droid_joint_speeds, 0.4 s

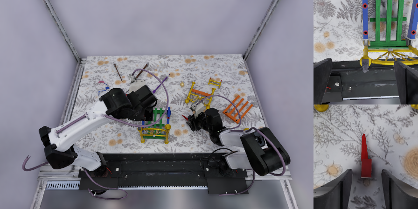R joints 21 76 11 32 -15 -9, 264 -161 22, 66 54 -52, 63 -78 0, 40. L joints -60 80 91 -80 -26 -50, 182 104 250, 55 -4 -84, -8 -100 0, 84. Camera -180 10 949, 51 2 -86, 0 -100 -2

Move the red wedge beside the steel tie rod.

[0.02, 0.11, 0.03, 0.03, 0.01, 0.00, 0.52, 0.00, 0.00, 0.00, 0.00, 0.00, 0.00, 0.00]
